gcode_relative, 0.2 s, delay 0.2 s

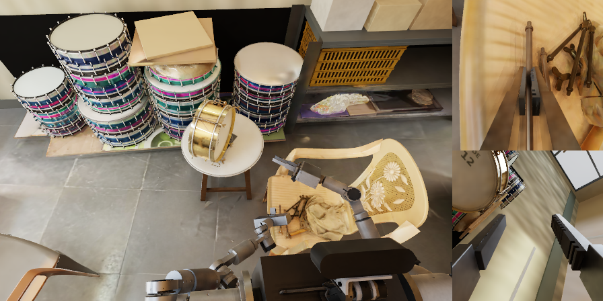R 512 -17 469, 55 84 2, -64 40 65, 43. L 447 -96 28, 46 -49 -74, -13 -86 49, 5. Camera -46 230 1328, 58 -4 -81, -7 -100 1

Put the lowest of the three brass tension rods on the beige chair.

T1 G91 G1 X0.0 Y0.0 Z0.0 A0.0 B0.0 C0.0 S43.7
T2 G91 G1 X-0.1 Y-1.0 Z0.7 A-0.1 B-0.1 C-0.1 S19.8
